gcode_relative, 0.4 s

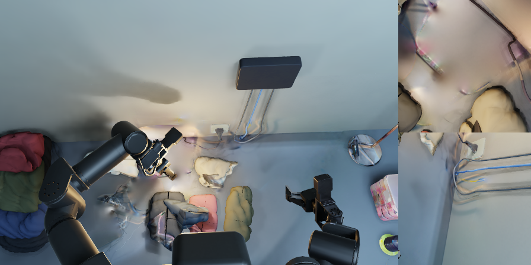R 350 -333 223, 77 21 -60, 26 -96 1, 107. L 429 156 126, 8 -10 -99, -66 -75 2, 107. Camera 42 19 1328, 41 0 -91, 0 -100 0

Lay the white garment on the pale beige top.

T2 G91 G1 X-9.2 Y-52.4 Z-6.2 A-0.4 B1.8 C10.0 S106.6
